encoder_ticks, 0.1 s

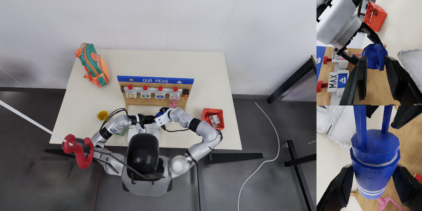R joints -122 -72 112 -21 31 10 32, 310 -63 146, 36 43 -83, 69 47 55, 50. L joints -46 55 -31 -17 7 -21 -38, 265 -14 172, 24 -92 -32, -30 24 -92, 22. Camera -107 -45 1069, 46 1 -89, 4 -100 1
660,1223,3324,1812,2405,2160,2408,50,1522,2676,1699,1853,2122,1811,1621,22

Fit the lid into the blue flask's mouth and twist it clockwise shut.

661,1224,3325,1816,2405,2159,2410,8,1578,2769,1762,1850,2053,1733,1623,22
